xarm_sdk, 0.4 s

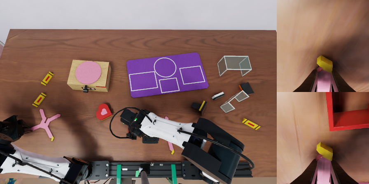R 154 -42 14, -1 -26 -97, 100 -2 0, 15. L 169 539 14, 10 -24 -97, 92 39 0, 15. Camera 67 36 793, 35 -1 -94, 0 -100 1
right.set_servo_cartesian([154.1, -41.5, 14.4, -179.8, 15.0, 89.1])
right.set_gripper_position(138)
left.set_servo_cartesian([169.2, 538.9, 14.2, -179.8, 15.1, 113.1])
left.set_gripper_position(138)

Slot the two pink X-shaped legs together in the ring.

right.set_servo_cartesian([154.1, -40.8, 45.1, -179.8, 15.1, 89.0])
right.set_gripper_position(0)
left.set_servo_cartesian([171.3, 536.5, 41.8, -179.5, 15.7, 112.7])
left.set_gripper_position(0)
